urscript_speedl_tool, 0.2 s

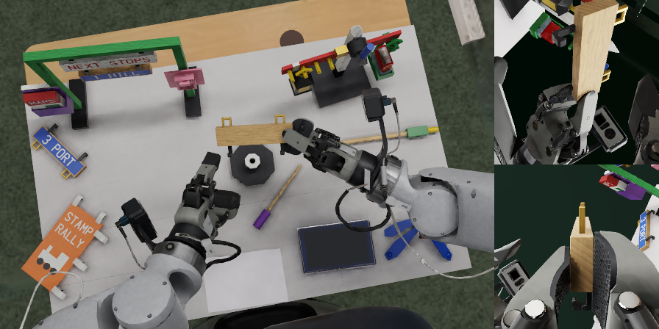R 64 929 208, -90 -5 44, 16 88 44, 12. L -44 922 142, 31 50 81, -21 -80 56, 66. Camera 1186, 0 99 17, 100 0 0

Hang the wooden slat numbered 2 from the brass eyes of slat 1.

speedl(in_tool([0.064, -0.012, -0.025, 0.10, 0.11, 0.68]), a=5) # right
rq_move(255) # right
speedl(in_tool([-0.003, 0.022, 0.003, -0.57, -0.06, 0.41]), a=5) # left
rq_move(116) # left
